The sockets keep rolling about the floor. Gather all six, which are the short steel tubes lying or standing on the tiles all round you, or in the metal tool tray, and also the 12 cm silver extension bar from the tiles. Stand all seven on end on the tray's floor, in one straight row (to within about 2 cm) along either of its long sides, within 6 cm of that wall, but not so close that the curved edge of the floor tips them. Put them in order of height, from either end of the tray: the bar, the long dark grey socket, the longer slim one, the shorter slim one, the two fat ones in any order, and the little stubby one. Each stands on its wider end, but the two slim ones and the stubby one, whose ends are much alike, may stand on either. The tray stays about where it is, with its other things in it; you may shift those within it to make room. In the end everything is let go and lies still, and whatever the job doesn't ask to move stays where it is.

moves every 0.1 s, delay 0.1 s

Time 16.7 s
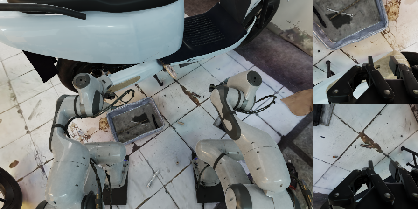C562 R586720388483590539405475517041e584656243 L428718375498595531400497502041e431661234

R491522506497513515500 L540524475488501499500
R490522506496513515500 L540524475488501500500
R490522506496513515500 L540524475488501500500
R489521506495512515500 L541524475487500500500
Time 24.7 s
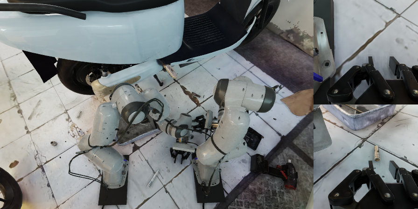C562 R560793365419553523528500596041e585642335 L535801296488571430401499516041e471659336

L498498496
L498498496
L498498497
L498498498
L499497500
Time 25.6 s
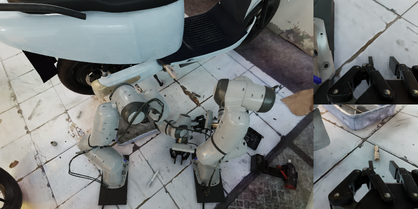C562 R560793365419553523528500596041e585642335 L535801294489570430401499515041e471659336

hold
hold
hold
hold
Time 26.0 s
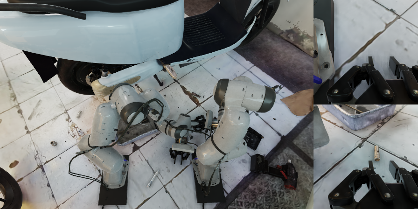C562 R560793365419553523528500596041e585642335 L535800295489571430401500515041e470658335

hold
L498495512
L496490523
L494485534
L491481540
L490479543
L490479543
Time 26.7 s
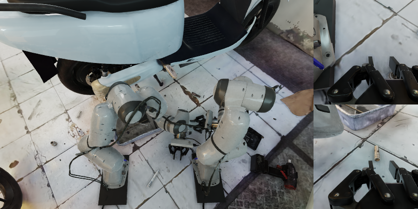C562 R560793365419553523528500596041e585642335 L533797303492571430401501513041e467656336

L491480543500503501500
L491480542500503501500
L492491525499503502500
L492502508499503502500
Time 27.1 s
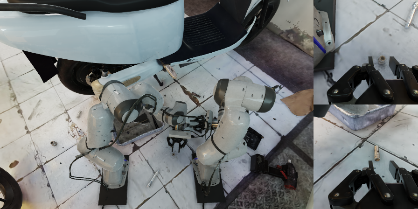C562 R560793365419553523528500596041e585642335 L531791314492571430401502512041e463653335

L493511493499503502500
L493516486499503502500
L495516487499503502500
L498518489
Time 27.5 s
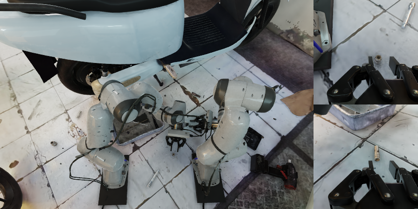C562 R560793365419553523528500596041e585642335 L529792313491571430401501513041e463653335

L500518492
L501518494
L501516496
L501515496
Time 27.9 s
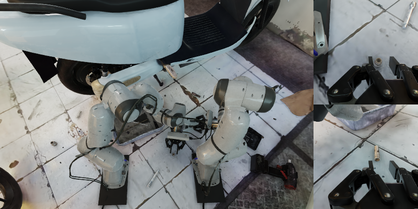C562 R560793365419553523528500596041e585642335 L528795311490570430401500514041e464654336

L501515496
L501516495
L501517494
L501515495
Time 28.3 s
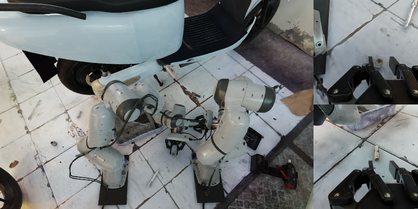C562 R560793365419553524528500596041e585642335 L528797310490570430401500514041e465655337

L501513497
L501510499
L502509500
L502508500
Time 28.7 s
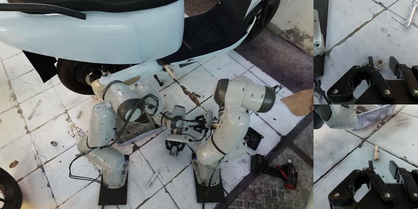C562 R560793365419553524528500596041e585642335 L528798308490570430401500514041e466656338

L502508500
L501508501
L501507502
L502504503
L503502503
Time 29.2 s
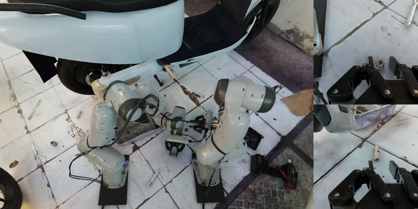C562 R560793365419553524528500596041e585642335 L528800308489570430401500515041e466657338

L502500502
hold
hold
L499498499
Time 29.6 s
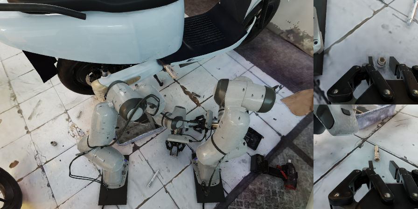C562 R560793365419553524528500596041e585642335 L528801309489570430401500515041e467658339

L499498499
L499498500
L499498500
L499498500
L499498500
L499498500
L499498500
L499498500
L499498500
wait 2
L499499500501500500460
L499499501501500500460
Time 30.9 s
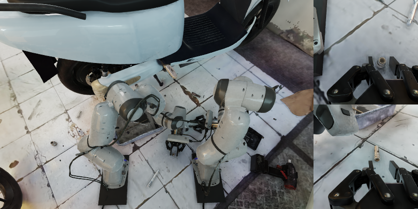C562 R560793365419553524528500596041e585642335 L528801309489570430401500515039e467658339

L499499500501500500463
L499499500501500500473
L499500500501500500482
L499500499500500500483
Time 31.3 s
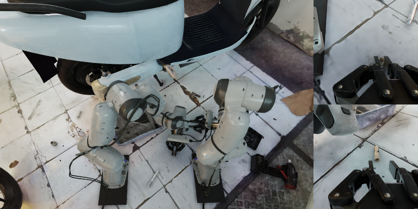C562 R560793365419553524528500596041e585642335 L528800309489570430401500515017e467657339

L498500499500500500483
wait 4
L500495501
L501491502
L499484507500501499490
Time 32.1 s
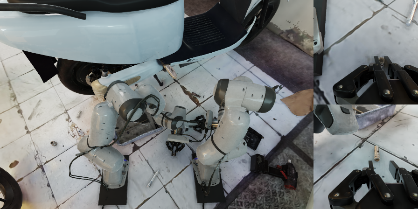C562 R560793365419553524528500596041e585642335 L528800309489571430401500515017e466657338

L496478510500503499490
L488474519502506498490
L481471528504510496490
L474473534505513495490
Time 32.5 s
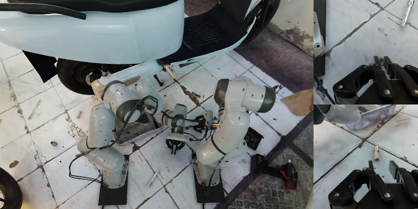C562 R560793365419553524528500596041e585642335 L527795311487572432402499519017e464653335

L469475535505515494490
L466478535504516494490
L465481534504517494490
L465483533504518495490
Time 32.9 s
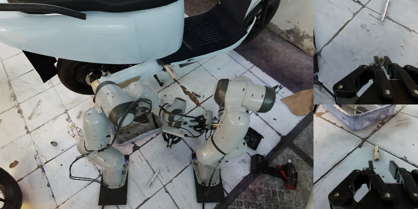C562 R560793365419553524528500596041e585642335 L519787321480576439406501533017e459647329

L465484533504518495490
L465485533503518496490
L465485533503518496490
L465487533502519496490
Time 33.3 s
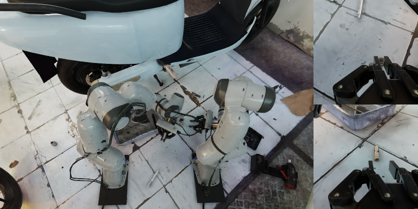C562 R560793365419553524528500596041e585642335 L507782332471581449414501551017e454643324

L465488533502519497490
L464491533501520497490
L463493532501520498490
L462496532500520498490
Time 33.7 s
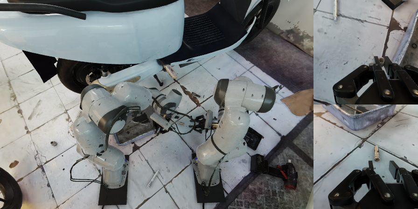C562 R560793365419553524528500596041e585642335 L496779342463583458425500566017e450641320

L462498531500520499490
L462500530499520500490
L462503530499520500490
L461505529498520500490
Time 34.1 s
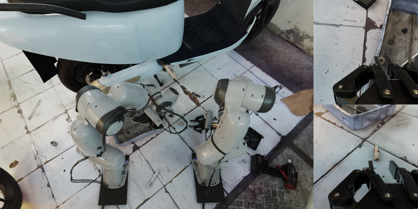C562 R560793365419553524528500596041e585642335 L486778350456583467437498578017e448639318

L461507528498520500490
L461509527498520500490
L462512527498520500490
L463514526498520500490
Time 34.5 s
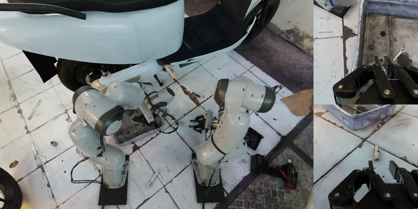C562 R560793365419553524528500596041e585642335 L473779358447581476453496588017e446639318

L463515525498520500490
L463516524497519501490
L462517523497519501490
L461517521497519501490
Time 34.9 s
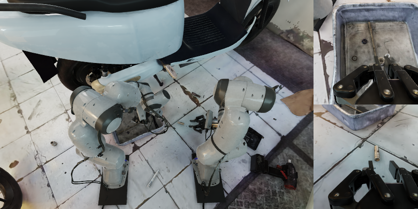C562 R560793365419553524528500596041e585642335 L459782367439579487472494596017e445639318

L461518520496519501490
L460517518496519501490
L460516517495519502490
L459515515495519502490
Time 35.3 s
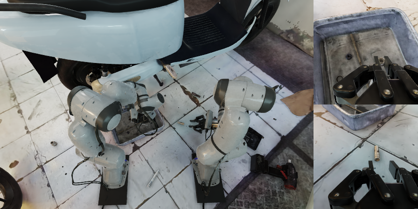C562 R560793365419553524528500596041e585642335 L448784372435576497488494599017e443639320

L459514513495519502490
L459514511495518502490
L461513509495517501490
L466512507495515501490
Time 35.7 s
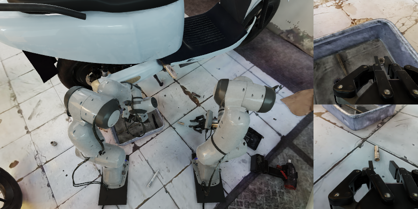C562 R560793365419553524528500596041e585642335 L432787377430571508507495600017e441639321

L472511505496513500490
L483509502496510499490
L488511500496507499490
L491512500496506499490
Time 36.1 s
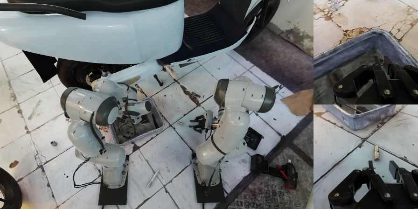C562 R560793365419553524528500596041e585642335 L425788379429570514516497599017e439639321

L492514500496505498490
L492516499496504498490
L493517499496503498490
L494519498496503498490
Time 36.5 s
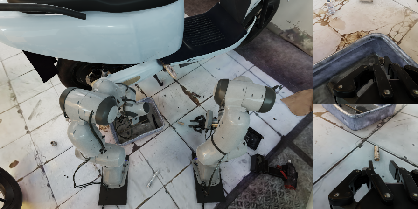C562 R560793365419553524528500596041e585642335 L422788380429568517520497598017e438639322

L495520498496503498490
L495521498496502498490
L497520497496501497490
L500518496496501497490
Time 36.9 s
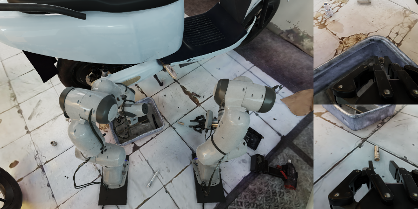C562 R560793365419553524528500596041e585642335 L419789380429568518523498597017e438639323

L502516497497501497490
L503515497497501497490
L503515496497500497490
L503515496496500497490
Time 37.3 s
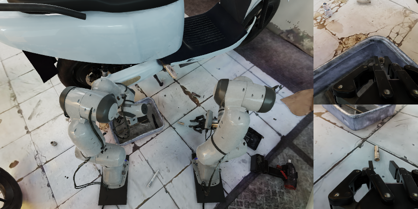C562 R560793365419553524528500596041e585642335 L419790380429568519523498597017e438640324

L501513496497500498490
L501509498
L502505501
L503501503
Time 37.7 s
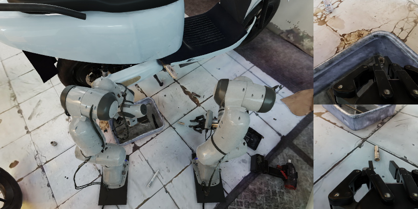C562 R560793365419553524528500596041e585642335 L419794378431570516523501597017e437640326

L503499504
L502498503
L500498502
L499499500
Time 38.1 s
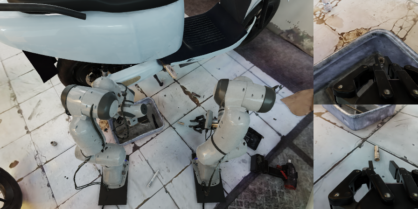C562 R560793365419553524528500596041e585642335 L420794380431570517524500597017e437641327

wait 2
R493502502
R486504505500501500500
R479506507500503500500
R475509508500503500500
R474511507500503499500 L499503500
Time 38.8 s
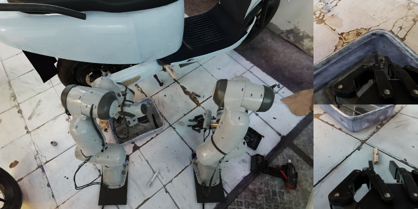C562 R556793366419552525530500595041e583643335 L419794380431570517523500597017e437641327

R476512506 L498507500
R483512504500502499500 L498507500
R489514502 L498510500
R493516502 L499512502
